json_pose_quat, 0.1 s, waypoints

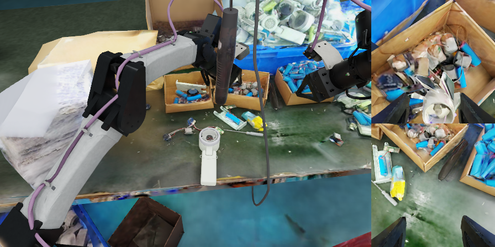R 416 -245 156, 47 36 -81, 58 -82 -3, 52. L 549 -69 78, 38 -56 -74, -78 -63 8, 45. Camera -81 4 569, 66 10 -75, 9 -99 -4
{"right": {"position": [0.416, -0.245, 0.156], "rotation": [0.110, -0.907, -0.283, -0.292], "gripper": 0.052}, "left": {"position": [0.549, -0.069, 0.078], "rotation": [0.190, 0.847, -0.388, 0.310], "gripper": 0.045}}

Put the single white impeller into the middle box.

{"right": {"position": [0.413, -0.246, 0.164], "rotation": [0.101, -0.903, -0.287, -0.304]}, "left": {"position": [0.550, -0.081, 0.060], "rotation": [0.204, 0.836, -0.402, 0.313], "gripper": 0.042}}
